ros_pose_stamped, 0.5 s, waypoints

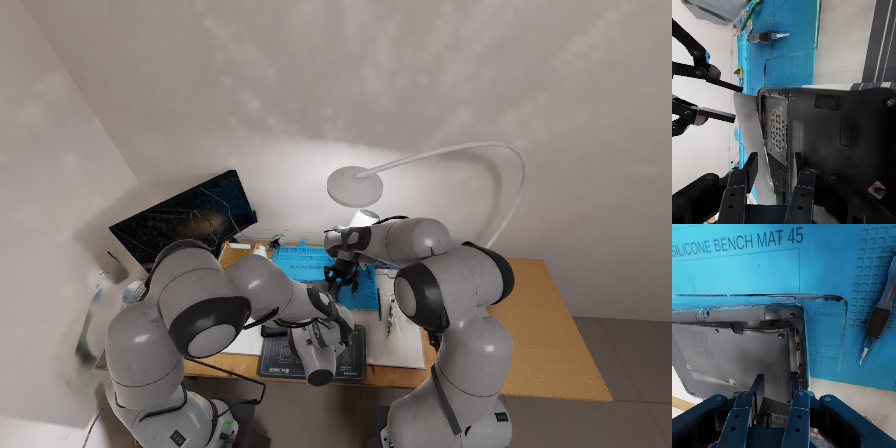R 448 -54 83, -28 28 -92, -1 -96 -29, 31. L 383 2 54, 82 9 -56, -56 -6 -83, 42. Camera -84 -49 1086, 65 0 -76, 4 -100 3
right_pose: {position: {x: 0.4485, y: -0.0541, z: 0.0832}, orientation: {x: -0.978, y: -0.018, z: 0.143, w: 0.148}}
right_gripper: {position: 0.0312}
left_pose: {position: {x: 0.3834, y: 0.0017, z: 0.0541}, orientation: {x: -0.658, y: 0.591, z: -0.313, w: 0.346}}
left_gripper: {position: 0.0417}

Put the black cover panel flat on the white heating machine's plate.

right_pose: {position: {x: 0.4394, y: -0.0350, z: 0.0974}, orientation: {x: -0.975, y: -0.033, z: 0.148, w: 0.163}}
right_gripper: {position: 0.0308}
left_pose: {position: {x: 0.3988, y: 0.0054, z: 0.0592}, orientation: {x: -0.680, y: 0.588, z: -0.317, w: 0.301}}
left_gripper: {position: 0.0421}
